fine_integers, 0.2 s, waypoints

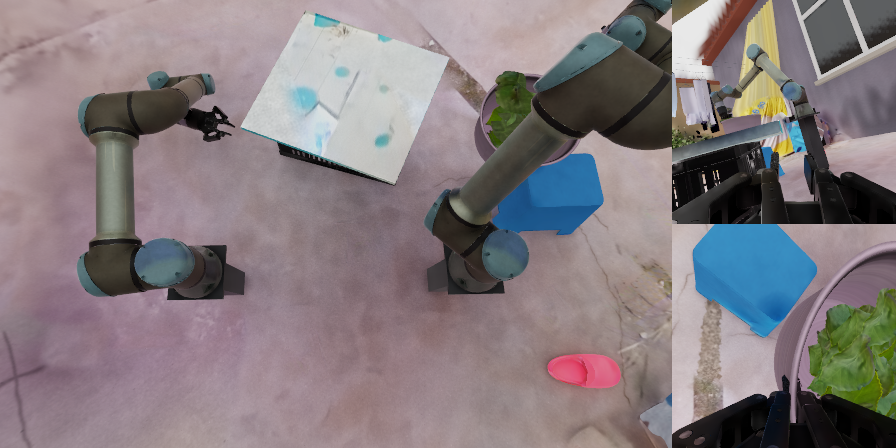R 510 -696 488, -17 21 -96, -58 77 27, 4. L 534 376 281, -42 -88 22, -89 36 -27, 29. Camera -140 -5 1465, 25 0 -97, -2 -100 0
50993,-69643,48754,9660,-28618,-3971,361,53361,37643,28149,5951,-13259,11718,2867

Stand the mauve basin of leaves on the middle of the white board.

51454,-68057,48854,9476,-28590,-4057,3,53369,37636,28146,5956,-13271,11715,2898
